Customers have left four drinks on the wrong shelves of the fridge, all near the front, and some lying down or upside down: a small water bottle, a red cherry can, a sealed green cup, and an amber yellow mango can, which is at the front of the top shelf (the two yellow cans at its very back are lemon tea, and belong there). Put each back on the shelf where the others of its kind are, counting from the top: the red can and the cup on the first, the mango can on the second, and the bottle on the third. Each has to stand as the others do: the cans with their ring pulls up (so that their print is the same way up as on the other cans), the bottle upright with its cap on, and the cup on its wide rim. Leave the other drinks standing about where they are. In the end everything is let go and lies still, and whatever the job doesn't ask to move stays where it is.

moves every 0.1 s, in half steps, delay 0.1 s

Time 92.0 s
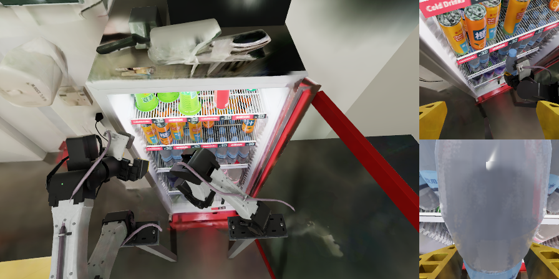C557 R482746362493557582599498510054 L439656337530570564593493464085

R500502518514514501490 L494518499514522505500
R501502516514512501490 L496520498514522505500
R499500516514512501490 L496520498512520505500
R499500514514512501490 L502522496506518502500
R499500514514512501490 L506524497502514502500
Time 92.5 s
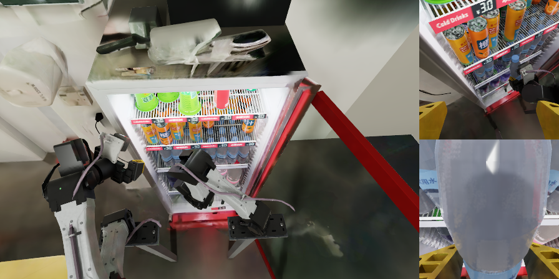C557 R483750364496554584600498507054 L436654337533564570590501456085

R497494512512510501490 L506528495496510500500
R497490510512508503490 L504530496494506499500
R497486510512508503490 L502530496494504499500
R497486508510508503490 L500532496492502499500
R499486508510508501490 L500524498494502499500
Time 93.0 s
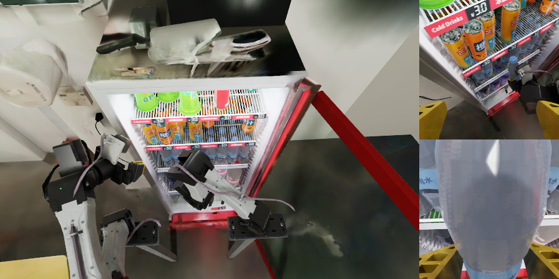C557 R483751364497553585600498505054 L437655337536563569588503452085

R497486508510508501490 L500512498
R499488506508506501490 L500508500
R502494504 L500504500
R504496502
hold
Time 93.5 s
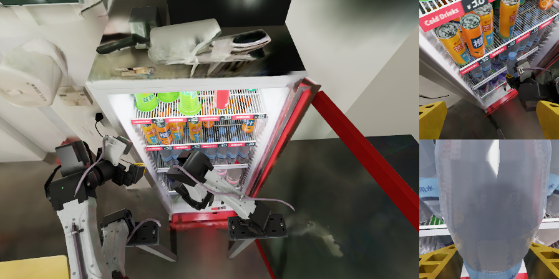C557 R482749365499549587600498502054 L437657337536564568587502451085

hold
hold
hold
R487502517496500500490
R475504536
R459502555494498503490
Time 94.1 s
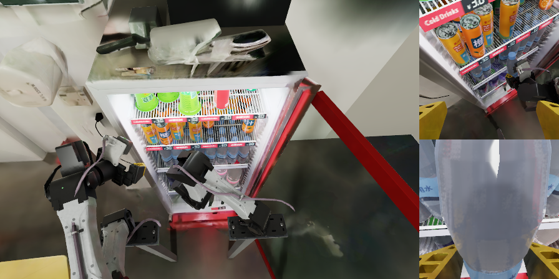C557 R482750366501549587600497501054 L437657337536564568587502451085

R454502568492498503490
R463498561492496499490
R465490553494494499490
R474480546500492500490
R480472544506492502490
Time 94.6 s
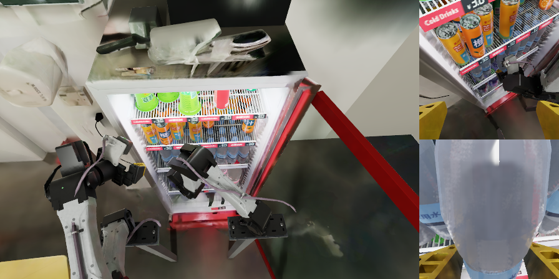C557 R476750377502552585600497499054 L437657337536564568587502451085

R484472547520494502490
R484478547530494503490
R491494539530496497490
R505510531525496486490
R510512527519498486490
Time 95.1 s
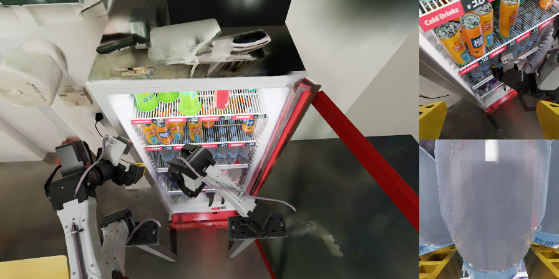C557 R472746385497536593600505501054 L437657337537564568587502451085

R506506527517498487490
R498502524513498491490
R494504522511496493490
R494508518504494494490
R495512514502494494490
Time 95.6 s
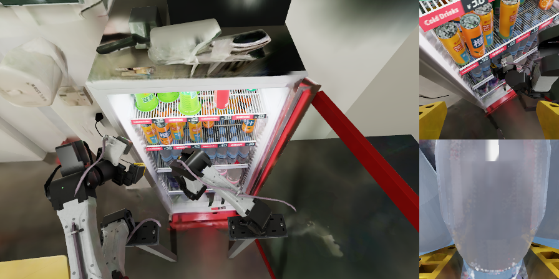C557 R473749388500526597600501500054 L437657337537564568587502451085

R495514512500494496490
R495518510500494498490
R493518507498494498490
R493518507496492496490
R492518505494490496490
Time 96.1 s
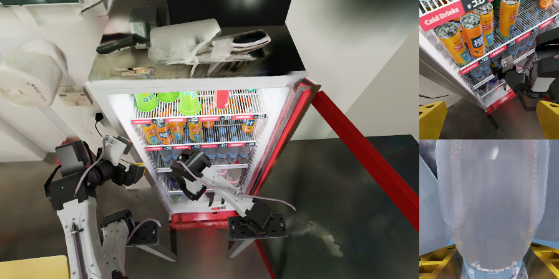C557 R474749389502522597600501498054 L437657337536564568587502451085

R492518505494490496490
R492518505494490496490
R492518505494490496490
R492518505494490498490
R492518503494490498490
R492518503494490498514
R492518503494490498508
R492516503494490498505
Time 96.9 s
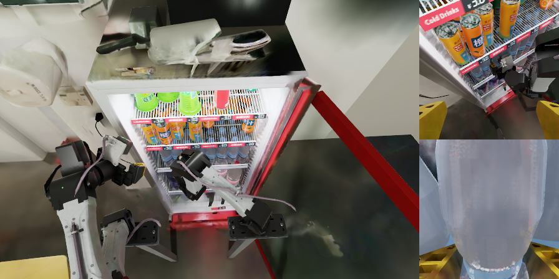C557 R473749389502522598600501497059 L437657337536564568587502451085

R498518502494490496500
R500516500494492496500
R500514500494494496500
R500514500494494498500
R503508484494494498500
